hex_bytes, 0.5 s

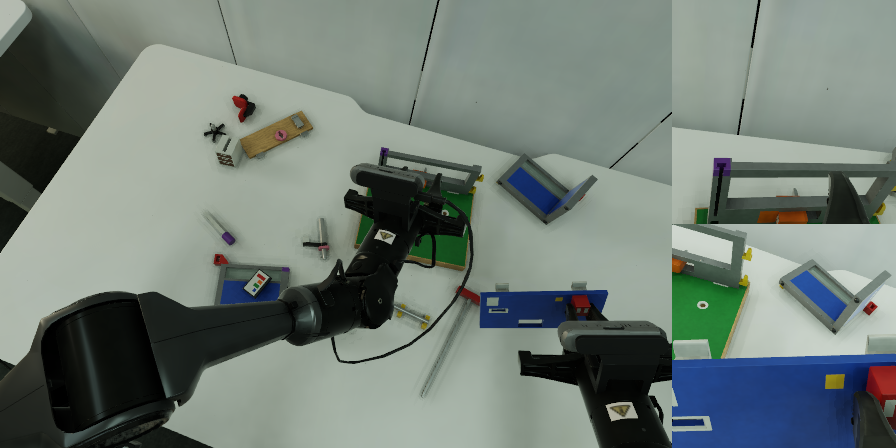R 295 523 106, 16 51 85, 97 -24 -4, 16. L 117 538 303, 43 28 86, 90 -24 -37, 43. Camera 733, 0 92 40, 100 0 0

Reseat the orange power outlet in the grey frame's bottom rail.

7FC7F47F48147FE7FAFFF5917B994994884592E8F6
